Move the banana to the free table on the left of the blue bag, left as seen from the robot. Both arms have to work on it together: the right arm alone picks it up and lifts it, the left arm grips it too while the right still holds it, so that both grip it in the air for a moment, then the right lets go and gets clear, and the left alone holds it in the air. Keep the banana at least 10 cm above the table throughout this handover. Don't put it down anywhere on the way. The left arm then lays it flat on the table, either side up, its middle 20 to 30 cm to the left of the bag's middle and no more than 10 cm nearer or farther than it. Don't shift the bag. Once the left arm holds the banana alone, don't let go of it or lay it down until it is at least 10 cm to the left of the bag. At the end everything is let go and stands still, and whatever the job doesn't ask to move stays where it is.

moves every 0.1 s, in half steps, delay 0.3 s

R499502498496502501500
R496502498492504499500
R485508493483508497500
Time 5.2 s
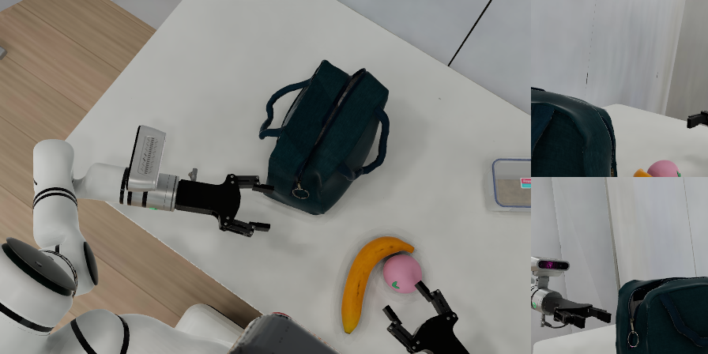C574 R551718266442508581581510557060e564673189 L501718300598517487489486402059e435675271

R480512489473512497500
R478512489468516496500
R479512488468518496500e407498451
R479512488468518496500e422490447
R487512485467520494500
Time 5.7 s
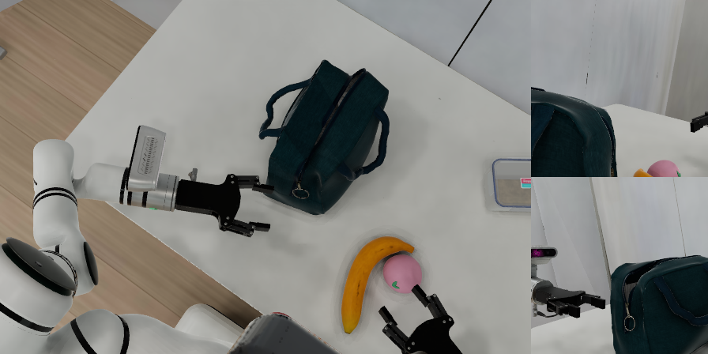C574 R550720265448522582585518549060e550676182 L501718300598517487489486402059e435675271

R484514484465520492500
R484512484467518494500
R487514482467518494500
R486514483465518492500e472482471
R487512485465518492500
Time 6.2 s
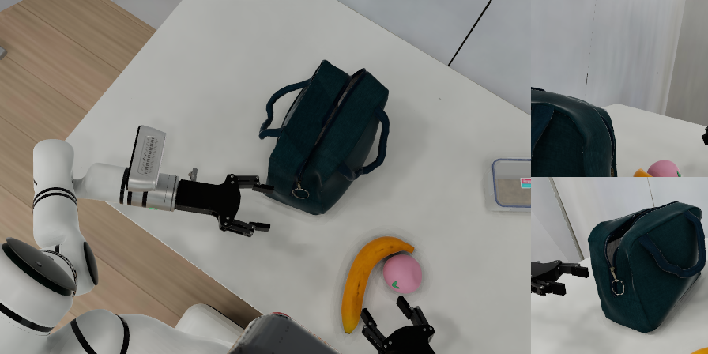C574 R544722262461549578592527529060e531674172 L501718300598517487489486402059e435675271

R492514481465516492500
R487514485465516492500e505500497
R485512486465514492500e520506501
R491514484467514491500
R490514485467514491500
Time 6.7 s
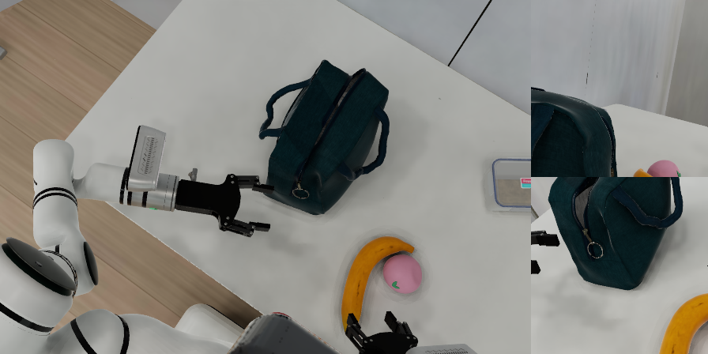C574 R539726258475574563596529504060e525671168 L501718300598517487489486402059e435675271

R489512491467514494500e572526547
R491510494470510492500e584526561
R498506497481502491500
R497506500484502494500
R493510497482508498500e548506552
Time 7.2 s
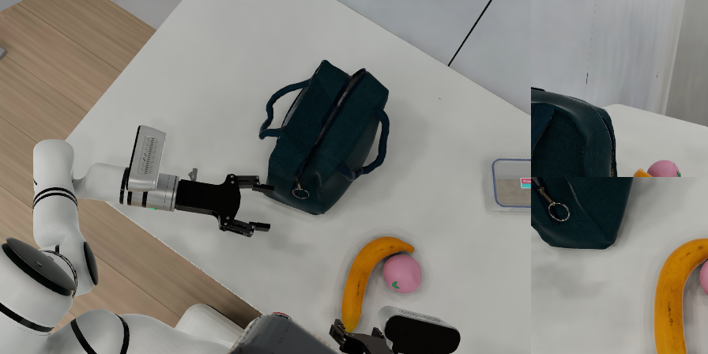C574 R534730254486591539595524480060e535675174 L501718300598517487489486402059e435675271

R493508500485506496500
R496506498487504495500
R494506499486504498500e537498550
R493508500484504499500e540494553
R500508500488502496500
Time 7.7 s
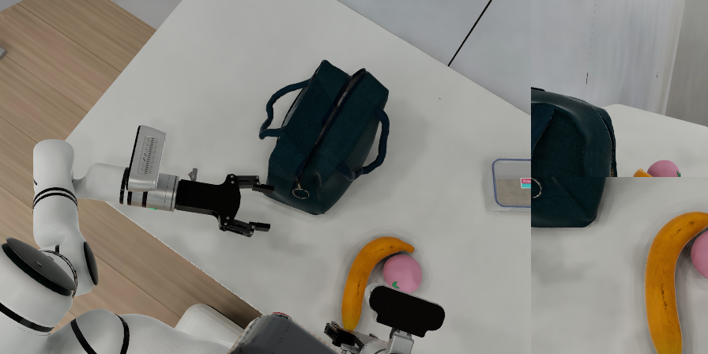C574 R533732253491597525594516470060e546677187 L501718300598517487489486402059e435675271

hold
Re509498506
Re510498503
hold
hold
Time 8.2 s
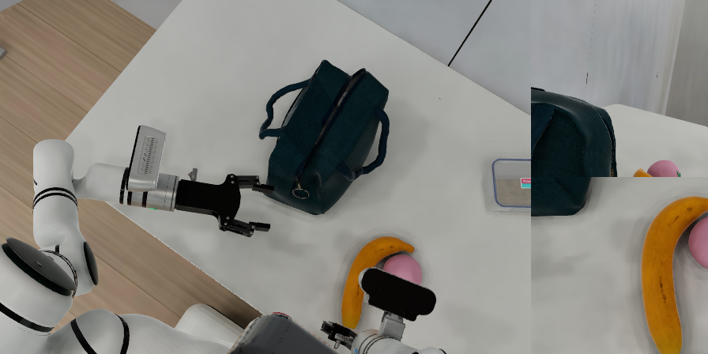C574 R532734253493598516593512466060e552677195 L501718300598517487489486402059e435675271

hold
R502502506504500502500
R504504509508498501500
R511512519517496500500e547490469
R516518530524494500500e561484455
R526526533527494500500
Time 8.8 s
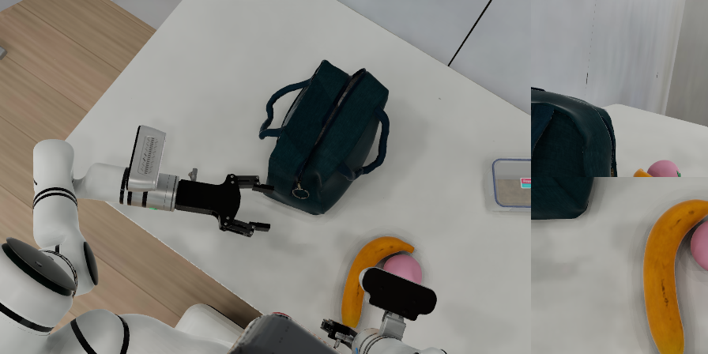C574 R532734254493598518594513467060e554676194 L501718300598517487489486402059e435675271

R521530534528494502500
R516522516516498501500
R511522509510500500500e528486478
R503526518513498501500e527486483
R510528518513496498500
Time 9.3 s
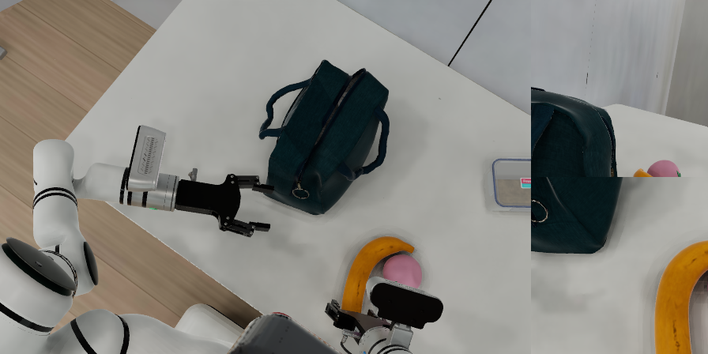C574 R535739262489592539595521477060e562673183 L501718300598517487489486402059e435675271

R506520513510498500500
R505518507
R501516504
R498512504503500500500
R496510508
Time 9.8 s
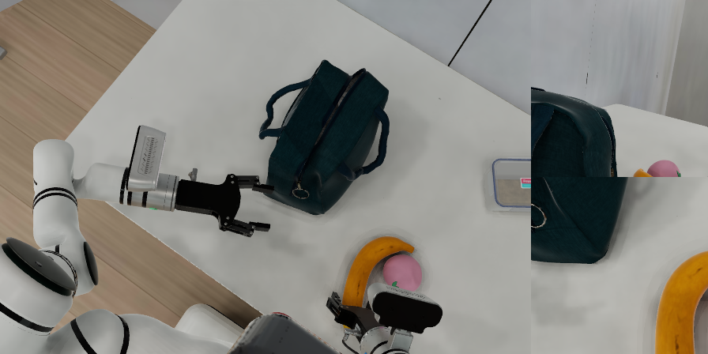C574 R536744266488587547595524481060e566671178 L501718300598517487489486402059e435675271

R501512504
R500508503
R498504504500500500460
R498506504500500500460
R500504503500500500460
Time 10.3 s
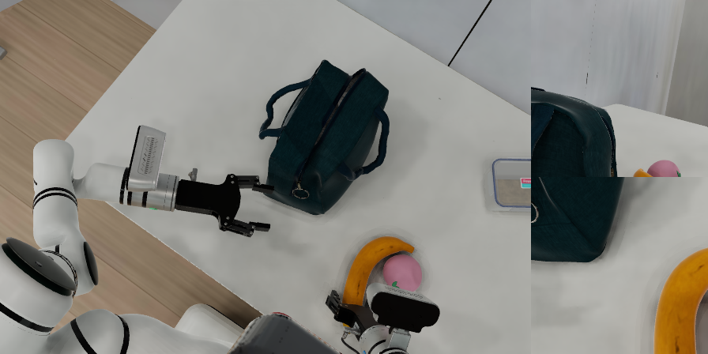C574 R535748267488587548595524481060e565672178 L501718300598517487489486402059e435675271

R500502500500500500467
R500502500500500500468
R500502500500500500468
hold
hold
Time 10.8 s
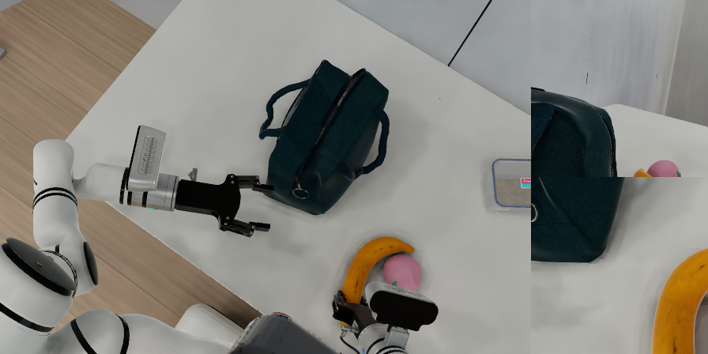C574 R535748268488586549595524481033e565672179 L501718300598517487489486402059e435675270

R500492497500498500490 L499494498501502502500
R500484497500496500490 L499490496
R500464500500492500490 L500478486504508502500
R503446500499488498490 L499468481508512504500
R502424503499480498490 L497456478512518506500
R503412500499474498490 L496448473511520509500e483500483
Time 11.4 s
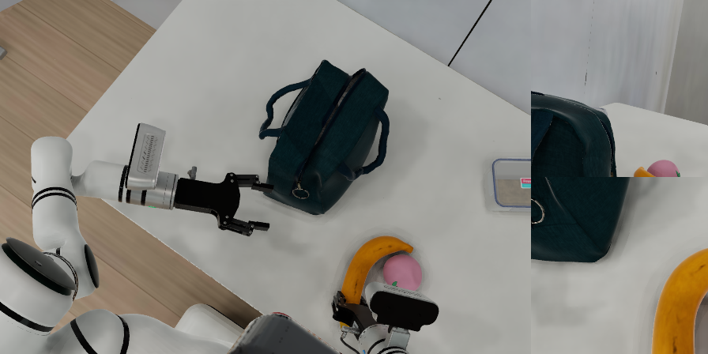C574 R535746267486587548595525483033e567671180 L500717300597519486488487402059e435675269

R503404500500470497490e554470543 L497442475514522510500e473496492
R502404499498466497490e553466551 L493440480518524512500
R500410500496466498490 L496444483518526512500
R498416501499464498490 L501446487518528512500
R501426502498462497490 L503448490518526512500e472480547
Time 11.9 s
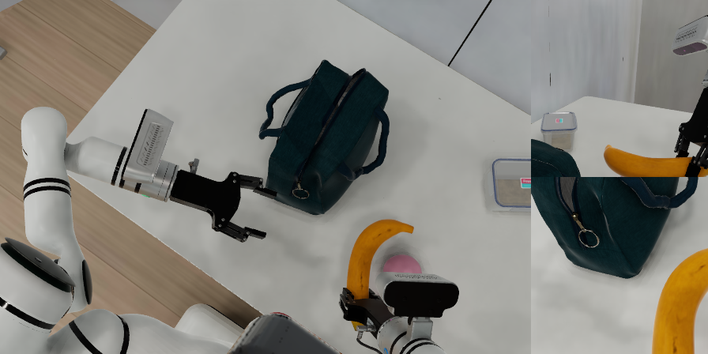C574 R535725268478587544597524503033e579665188 L500704294592528472472495404059e433675267

R502430503498462497490 L505450494518526512500e465474554
R503436505498464497490 L504456502518526512500
R503442505498466497490e520454549 L509458506518528512500
R502448506499466498490e512460548 L513460505518528512500
R500452507497464500490 L516462509520526511500e495450579
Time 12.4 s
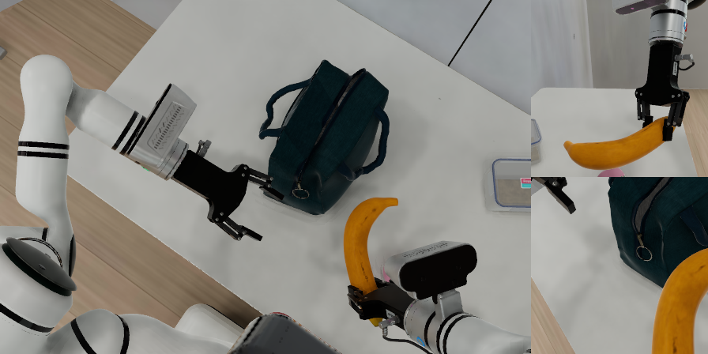C574 R534705268466588532591523534033e591652203 L500690291579543457451504413059e429671278

R501456509496464498490 L518466512518526512500e494440582
R501458512499466498490 L518468519519526513500
R501464512499468498490 L526470523518526512500
R501468512497468500490 L529472524518526512500
R500476510497476500490 L527480520514522510500e527432556
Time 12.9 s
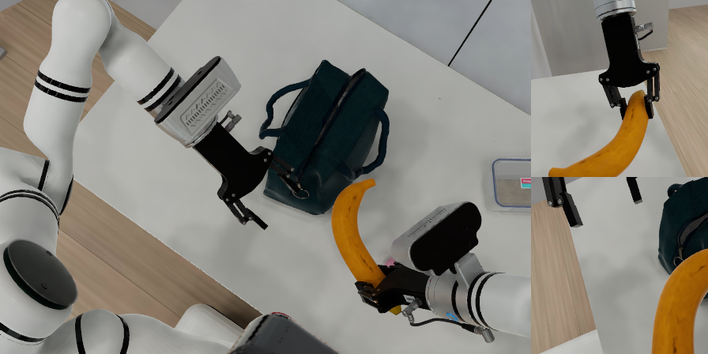C574 R535692270459589518576522562033e594641215 L504681293562558447431509428059e431660296

R497486507499488498490 L520486515512516506500e512440541
R497492502500492500490 L514488517508508504500
R498494501500492500490 L512490511505506504500
R498494501 L510494508505506504500
R497494502500496500490 L505498507504506502500e502474513
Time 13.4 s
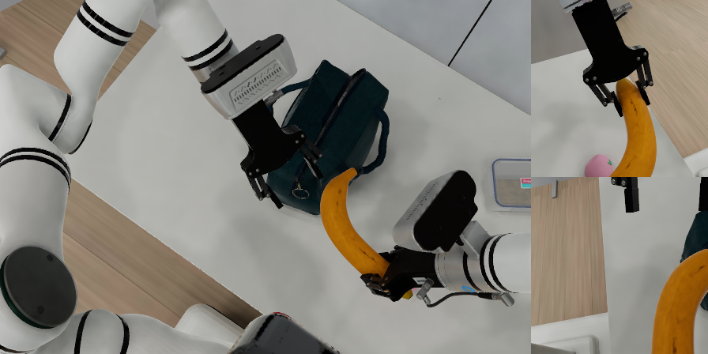C574 R535687272457590508562523575033e592634223 L510676298547569445418511443059e439645311

R498496501 L506498508504504502500e498472514
R498496501498496501490 L508494511504504502500
R497496500498494501490 L510494508504506502500
R497496500 L505496504
R497496500
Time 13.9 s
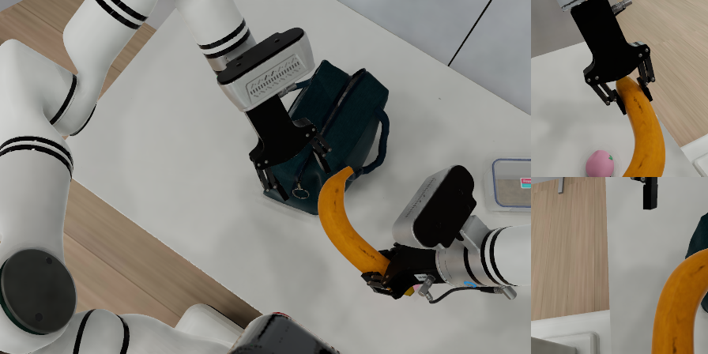C574 R536686273457590506558523578033e592633225 L513675300543572445415511448059e441639314

Le492492503
Le492492503
hold
hold
hold
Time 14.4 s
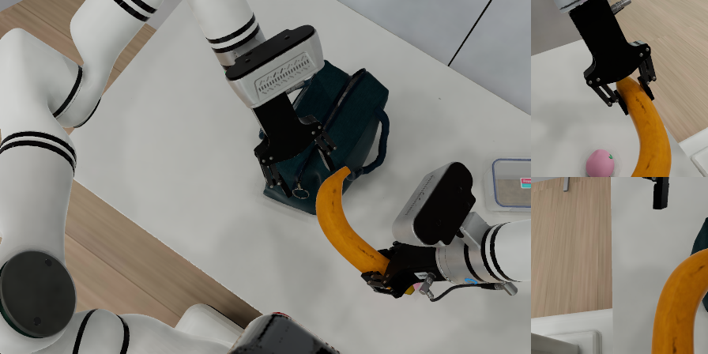C574 R535686273457590505557523579032e591633226 L513674300541573445414510450059e443637315

hold
L504504495
L509506489
L517512471
L521518461499502498500
L525526456
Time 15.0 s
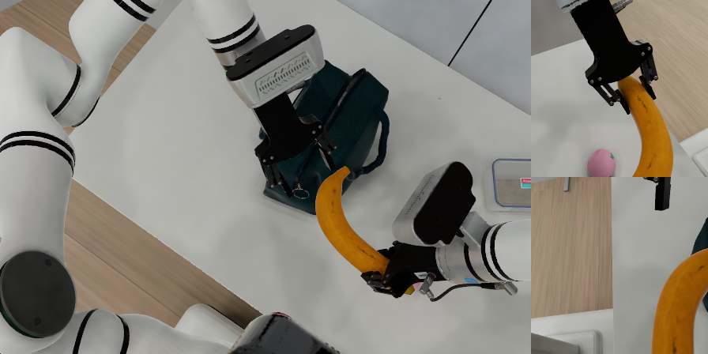C574 R535685273457590505557523579032e591633226 L514675300541573445414510450059e443637315

L527530454
L518520470
L514518478500502497500
L514522478
L514522475
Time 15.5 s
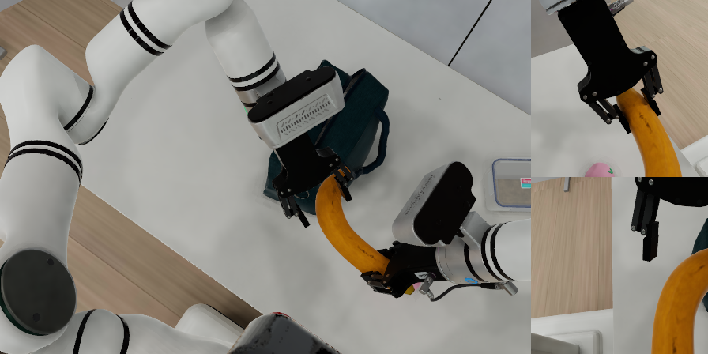C574 R535685273457590505557523579032e591633226 L519680291541573445414511450059e444643313

L513516481
L506508488
L504508492
L506510491
L508510490
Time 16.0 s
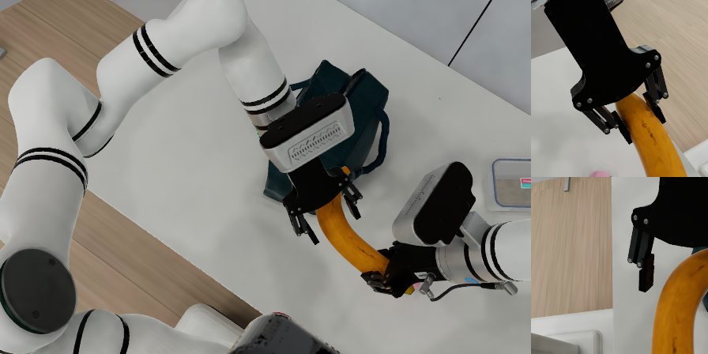C574 R535685273457590505557523579032e591633226 L522684286541572445414512451059e445647310

L506508491
L506508491
L504508492
L504506492500500500460
L503506493500500500460
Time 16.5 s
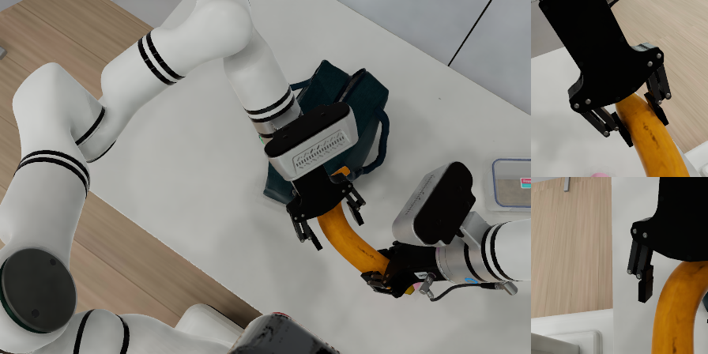C574 R535685273457590505557523579032e591633226 L523686285541572445414512451059e446648310

L502504496498502501460
L499504496498502501463
L498502497500500500463
L498502497500500500464
L498502497
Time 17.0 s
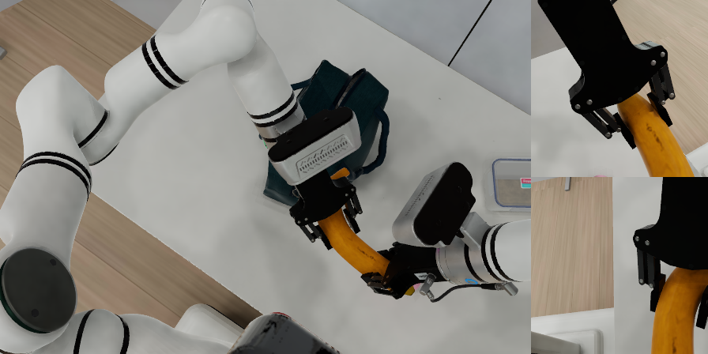C574 R535685273457590504557523579032e591633226 L525687284542572445414512451038e446649309

L498502497
L498502497
L498500497
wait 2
R501500502500500500528
R501500502500500500528
R502498499500500500523
R503498493500498500506 L505498504
R507488493 L505500504
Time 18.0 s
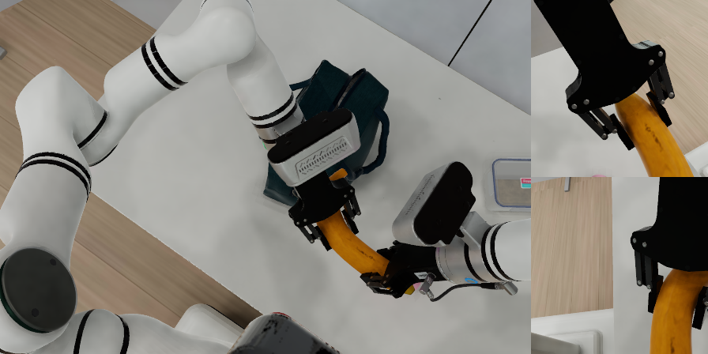C574 R535685273456590505557523579044e591632226 L524688283541572444414512451037e446649309

R513480494 L504500502
R521460492 L497498507500496500490
R530444491 L494498512500494500490
R523460494 L492500510
R523460491 L484498519500490500490
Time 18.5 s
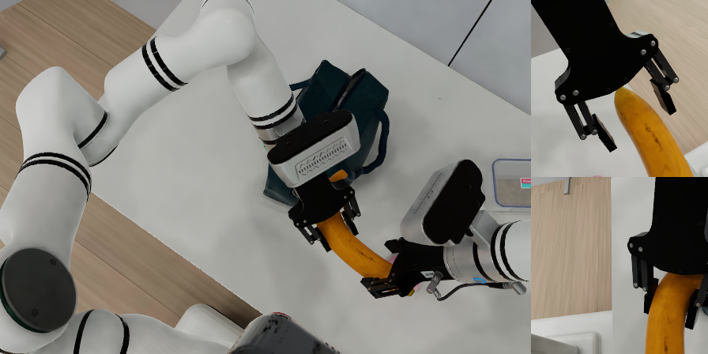C574 R537680273456590506557523579058e593630226 L524688283542572444414512450037e445649309

R528446485 L477496530498484501490
R526452489 L479498529500486503490
R527454486 L471498535501482502490
R532444483 L461496545501476502490
R524460488 L469500536500482503490
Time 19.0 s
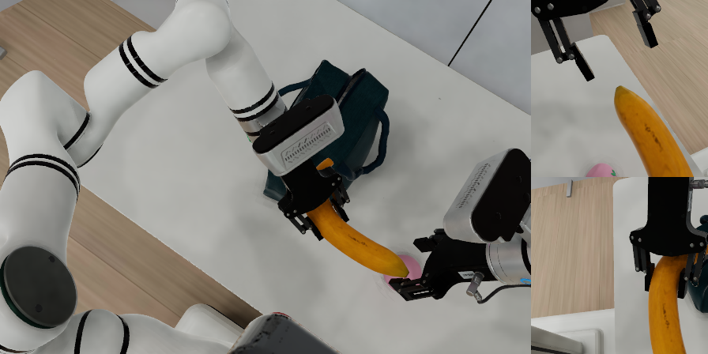C574 R543669271456590506557523579058e595622225 L521687288546572448418511443037e440649308

R516476491e508464487 L469500536500482503490
R512480489e509462484 L460498548500476503490
R509482496 L453500558501472502490
R503494498 L453500558501472502490
L451504556500472503490
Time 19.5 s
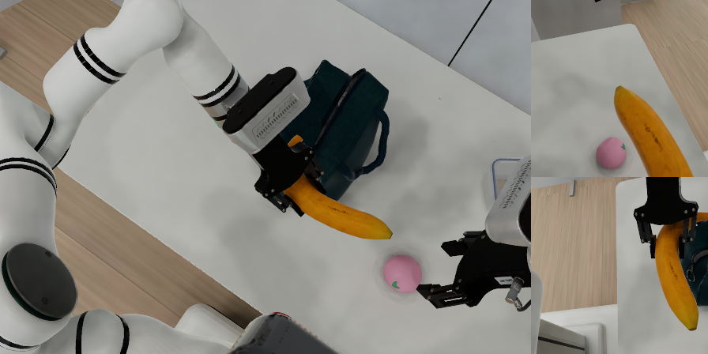C574 R548660269456590505556523579058e597615223 L513686297553572456429510430037e430649306

L454504557500472503490
Re503486493 L454506557498472501490
Re504482492 L453508558498472501490
L451510556500472503490
L453512558500472503490e478504479
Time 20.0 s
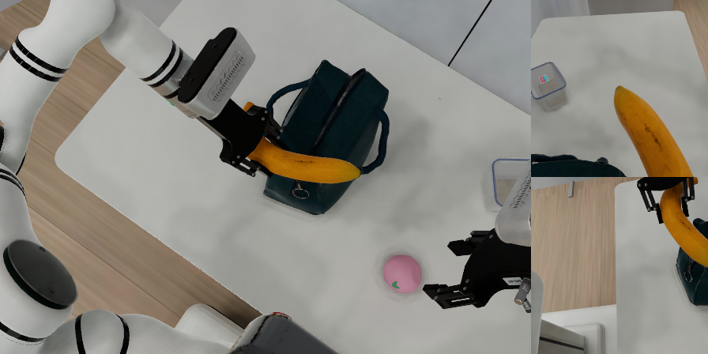C574 R549659268456590505556523579058e597612222 L500686313562573472451509414037e418648301

L454514557500470503490e482508478
L455518551498472504490
L455522551500472503490
L455522554500470503490
L456528553500470503490
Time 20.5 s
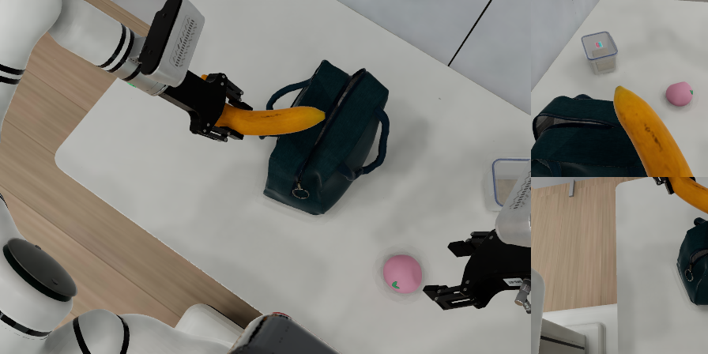C574 R549658268456590505557523579058e598610221 L490689326566574486471508404037e412649296

Re501488494 L458530551498472501490
Re501486494 L458536549498472501490
L462540546500474503490
L464544542498474501490
L467548540498474501490
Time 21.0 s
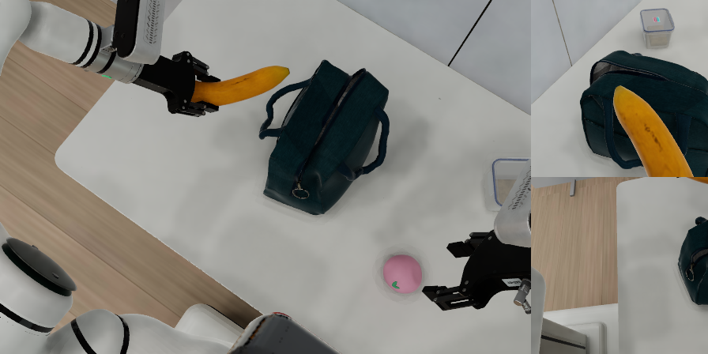C574 R549658268456590505556523579058e598609220 L479695340566575503497507400037e408651291

L468554535500476503490
L473558531498478501490
L477562526498480501490
L480564524498482501490
L484568519498484501490
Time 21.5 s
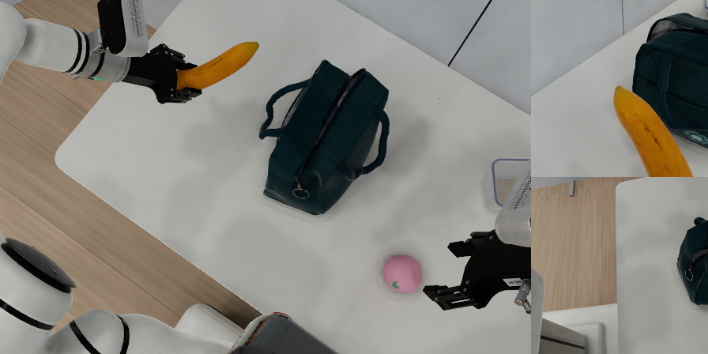C574 R549658268456590505557523579058e598609220 L471707350563576517519506402037e408655286

L484570516500486500490
L491570511500490500490
L491570509498490501490
L497568507500492500490
L499564506
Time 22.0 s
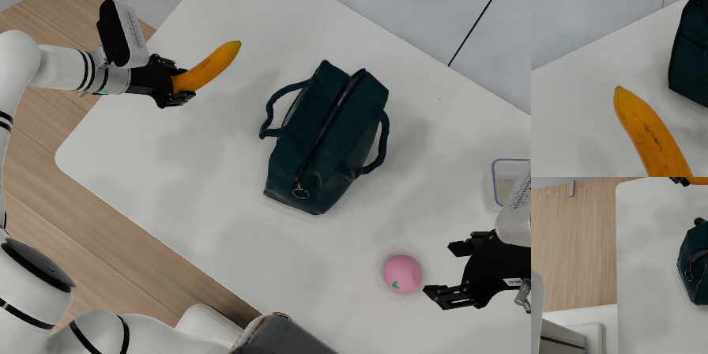C574 R549658268456590505557523579058e598608220 L465726356558577526534506406037e412660283

L501542502498496501490
L503528505
L502532503
L503532500
L504524502
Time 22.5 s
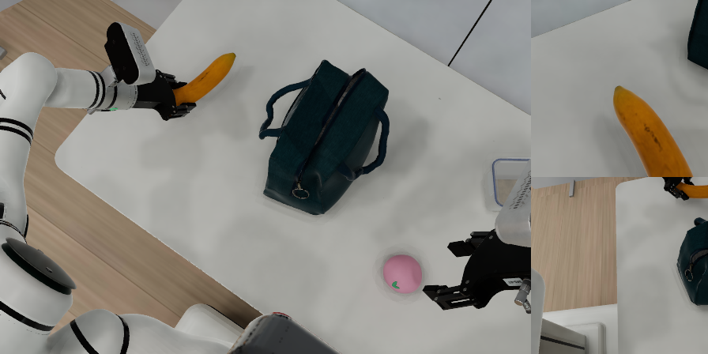C574 R549658268456590505557523579058e598608220 L464739358557577529538506408037e417663283

Re500490497 L502518503
Re500490497 L502514503
L504512502
L503512500
L503510500
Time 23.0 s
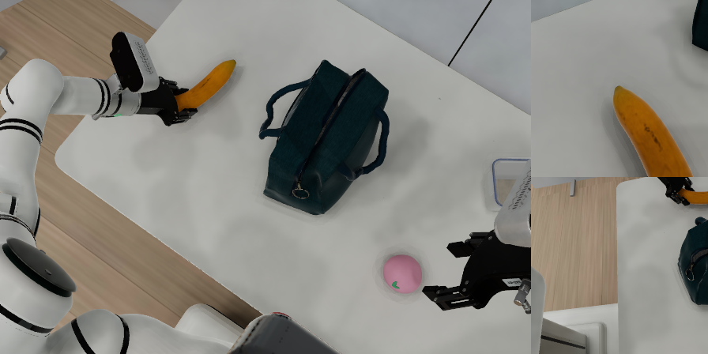C574 R549658268456590505556523579058e598608219 L464746358556578528538506408037e420664285

L502510503
L502510503
L501506502
L499504498
L498504497
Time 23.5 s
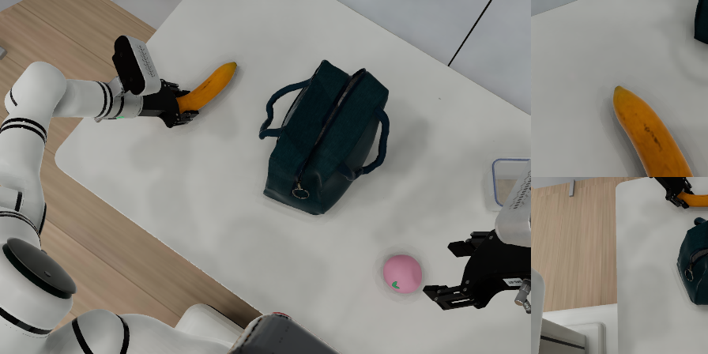C574 R549658268456590505557523579058e598607219 L464749358557577529538506408037e421664286

L498504497
L498504497
L498504497
L499504498
L499504498
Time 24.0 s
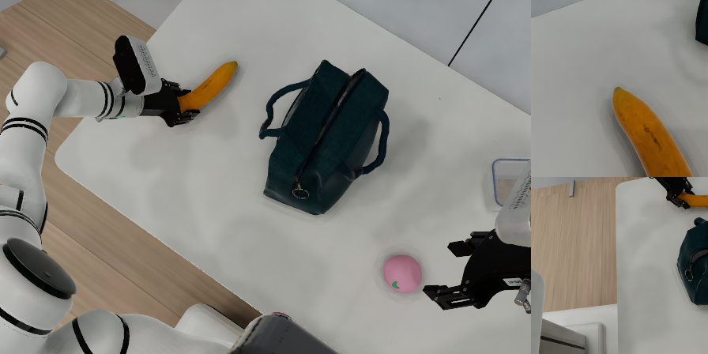C574 R549658268456590505557523579058e598607219 L464749358557577529538506408037e422664286

L498504497500498500524
L498502497500498500524
L498500497500500500520
L500494503500500500505
L494486499
L487478495
L468464486
L455452481
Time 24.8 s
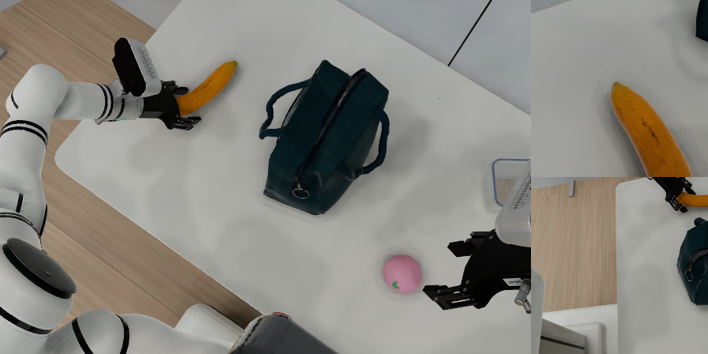C574 R549658268456590505557523579058e598607219 L464748358556577529539506408059e420664284

L444444476
L439442472
L440446474
L441450475
L457462481
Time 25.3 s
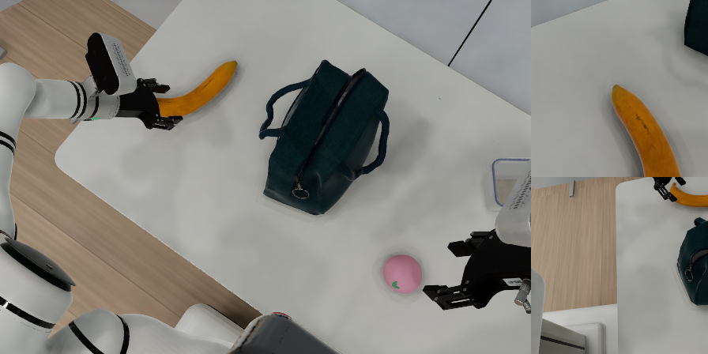C574 R549658268456590505557523579058e598607219 L455738353557577529539506408059e413663278

L472476488
L488488494
L494494499
L500496500
L500496500
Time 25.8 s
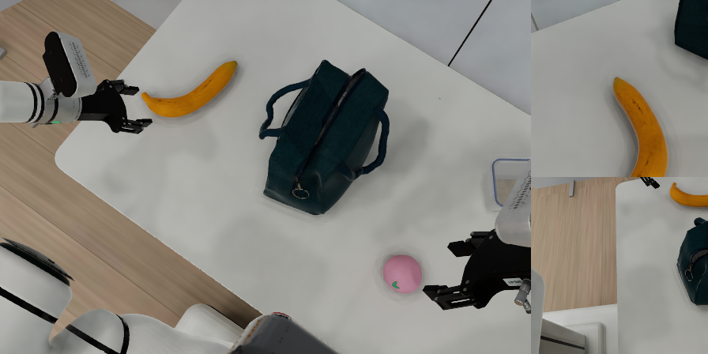C574 R549658268456590505557523579058e598607219 L445729348556578529539506408059e405659273

L500496500
L498496501
hold
hold
hold
hold
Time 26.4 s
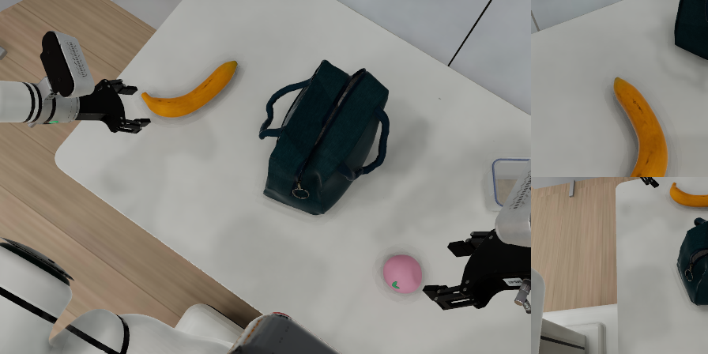C574 R549658268456590505557523579058e598607219 L444728348556577529539506408059e405659272

hold
hold
hold
hold
hold
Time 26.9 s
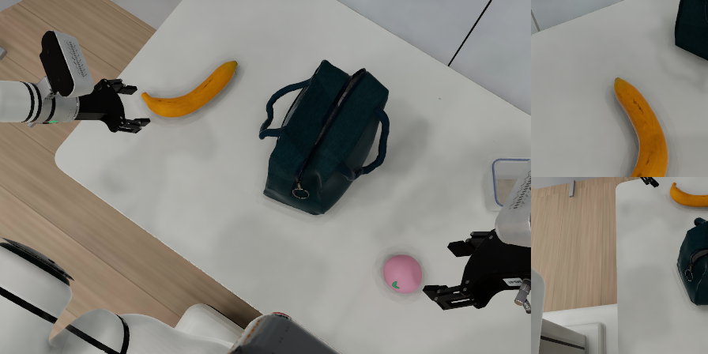C574 R549658268456590505557523579058e598607219 L444728348556577529539506408059e405659272

hold
hold
hold
hold
hold
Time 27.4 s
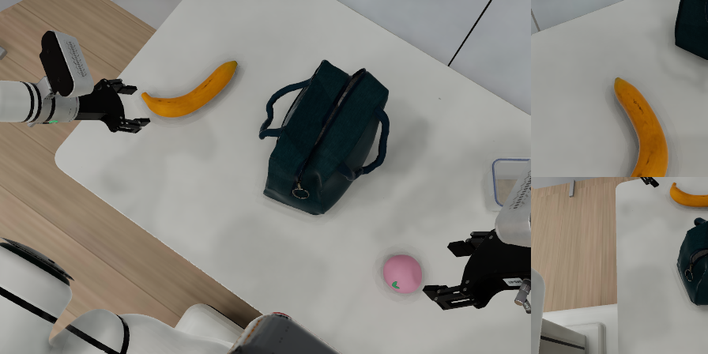C574 R549658268456590505557523579058e598607219 L444728348556577529539506408059e405659272

done
